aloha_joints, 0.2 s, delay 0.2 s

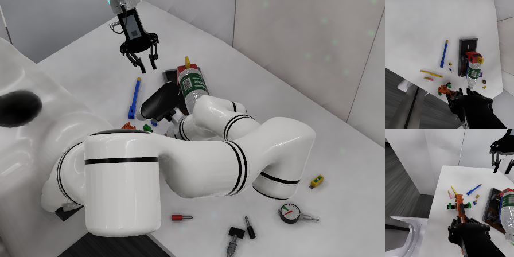R joints 57 99 -153 -73 -86 -33 129, 288 72 67, -1 60 -80, 99 9 6, 19. L joints -54 -73 126 46 66 82 123, 387 186 182, -6 -51 -86, 80 -54 27, 14. Camera -194 -531 1012, 47 46 -75, 70 -71 0
[-0.947, -1.270, 2.200, 0.808, 1.158, 1.428, 2.138, 0.23, 0.991, 1.726, -2.665, -1.268, -1.507, -0.583, 2.259, 0.30]

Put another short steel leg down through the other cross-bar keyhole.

[-0.946, -1.270, 2.200, 0.808, 1.158, 1.428, 2.138, 0.23, 0.891, 1.836, -2.600, -1.080, -1.362, -0.656, 1.950, 0.00]
